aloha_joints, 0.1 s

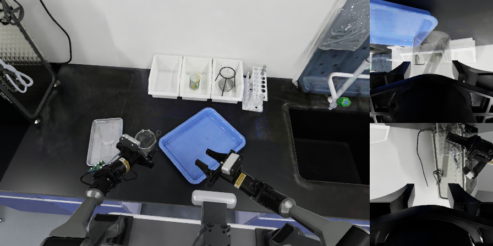R joints 43 71 -24 -24 -40 26, 223 -13 244, 53 84 -9, -83 54 12, 45. L joints 2 62 -19 72 -27 -58, 289 213 167, 80 -40 -45, 45 90 -1, 69. Camera -100 42 975, 53 3 -85, 8 -100 2
[0.036, 1.086, -0.326, 1.259, -0.467, -1.005, 0.80, 0.746, 1.239, -0.414, -0.422, -0.704, 0.451, 0.52]

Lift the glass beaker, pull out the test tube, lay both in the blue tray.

[-0.093, 1.092, -0.372, 1.138, -0.396, -0.951, 0.75, 0.744, 1.207, -0.437, -0.422, -0.706, 0.453, 0.52]
